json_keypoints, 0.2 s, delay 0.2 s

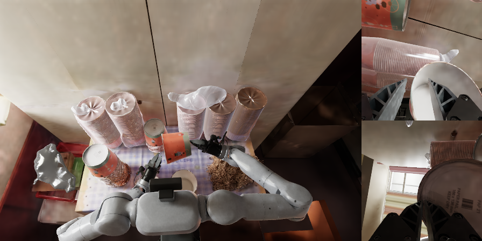R 323 -117 410, 29 94 19, 10 17 -98, 1. L 310 54 276, 85 -49 20, -5 29 96, 34. Camera -92 -45 1283, 53 -2 -85, -6 -100 -1
{"right": {"points": [287.8, -229.1, 387.2, 322.1, -118.4, 420.1, 324.1, -114.9, 399.4]}, "left": {"points": [208.1, 113.0, 252.0, 308.3, 61.5, 301.3, 311.1, 45.9, 250.0]}}

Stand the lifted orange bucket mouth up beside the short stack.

{"right": {"points": [287.7, -229.0, 387.1, 322.1, -118.2, 419.5, 324.0, -114.9, 399.9]}, "left": {"points": [215.3, 73.0, 251.9, 316.8, 18.2, 286.5, 318.1, 12.1, 266.7]}}
